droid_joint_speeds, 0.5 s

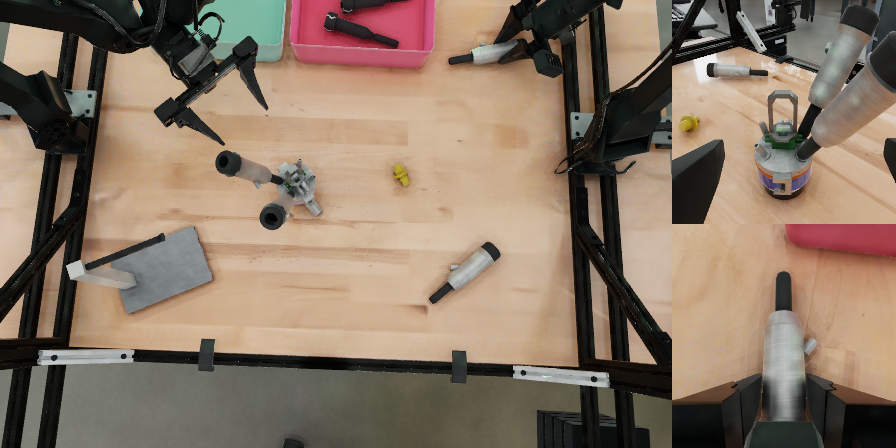R joints -75 95 40 -36 -37 94, 195 -302 18, -18 57 -80, 98 20 -7, 30. L joints 29 82 32 4 68 44, -10 135 145, -69 -67 -26, -70 72 0, 79. Camera -309 -16 884, 20 0 -98, 4 -100 0

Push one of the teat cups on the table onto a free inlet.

[0.01, -0.37, 0.43, -0.81, 0.00, 0.00, 1.00, 0.00, 0.00, 0.00, 0.00, 0.00, 0.00, 0.00]
